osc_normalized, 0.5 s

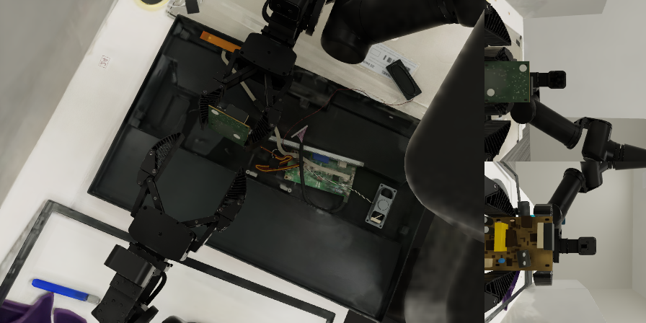R 281 -39 150, 4 99 14, 100 -4 0, 63. L 283 -1 192, -8 -100 0, -100 8 0, 88. Camera 178 127 980, 8 -16 -98, -91 -42 0

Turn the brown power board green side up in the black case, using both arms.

[0.000, 0.000, 0.000, 0.000, 0.000, 0.000, 0.58, -0.001, -0.054, 0.000, 0.000, 0.000, 0.000, -0.68]
